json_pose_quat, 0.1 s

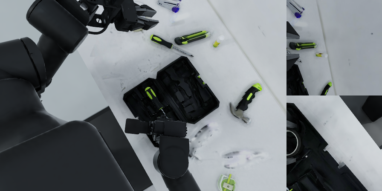R 222 -2 28, -4 3 -100, 60 80 0, 52. L 364 309 244, 80 -27 -54, -31 -95 2, 27. Camera 167 25 859, 8 14 -99, 86 -51 0
{"right": {"position": [0.222, -0.002, 0.028], "rotation": [0.024, -0.314, -0.949, -0.005], "gripper": 0.052}, "left": {"position": [0.364, 0.309, 0.244], "rotation": [0.082, 0.868, -0.132, 0.471], "gripper": 0.027}}

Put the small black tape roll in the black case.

{"right": {"position": [0.223, -0.003, 0.029], "rotation": [0.025, -0.314, -0.949, -0.009], "gripper": 0.062}}
